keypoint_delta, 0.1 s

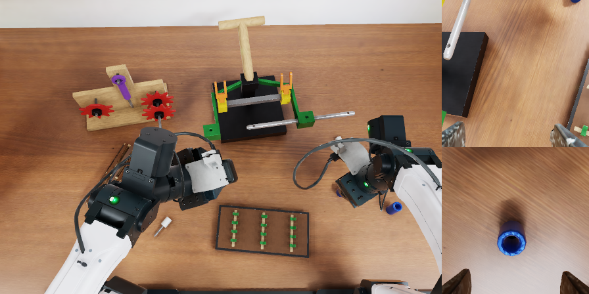R 281 810 227, -7 99 13, 85 -1 53, 51. L -19 683 222, 66 65 38, 29 25 -93, 49. Camera 881, -2 93 37, 100 2 0

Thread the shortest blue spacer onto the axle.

R503500501509504497517497500 L500500500499498504501501496
